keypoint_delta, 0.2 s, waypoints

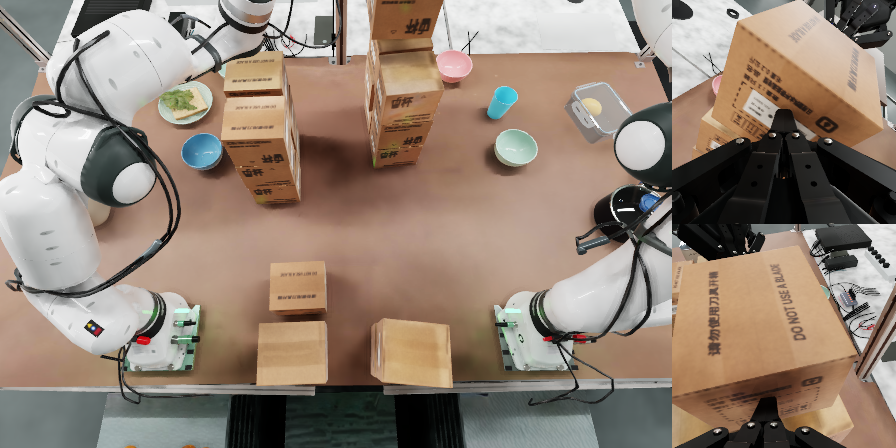R 238 526 775, -70 71 8, 16 5 99, 0. L 61 524 764, 88 42 23, 42 -45 -79, 0. Camera 1025, -1 93 36, 100 1 0

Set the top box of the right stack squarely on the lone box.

R460489452501501504501500503 L487490442495508506498504499
